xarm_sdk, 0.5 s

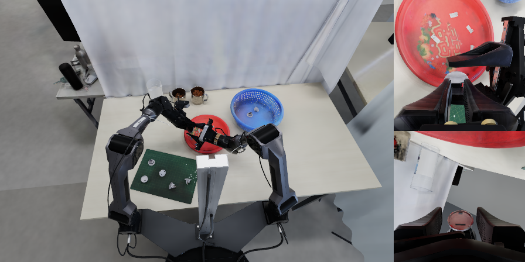R 381 28 122, 54 82 -17, -83 48 -29, 49. L 380 38 139, 0 -51 -86, -55 -72 42, 18. Camera -161 35 972, 53 -3 -85, -6 -100 0
right.set_servo_cartesian([380.7, 27.5, 122.5, -120.6, 70.5, -62.4])
right.set_gripper_position(414)
left.set_servo_cartesian([379.6, 38.4, 139.2, 153.8, -16.5, -29.5])
left.set_gripper_position(152)

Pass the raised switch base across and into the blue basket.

right.set_servo_cartesian([380.4, 27.8, 120.7, -121.8, 70.5, -63.6])
right.set_gripper_position(0)
left.set_servo_cartesian([380.1, 38.4, 139.4, 153.8, -16.6, -29.5])
left.set_gripper_position(0)
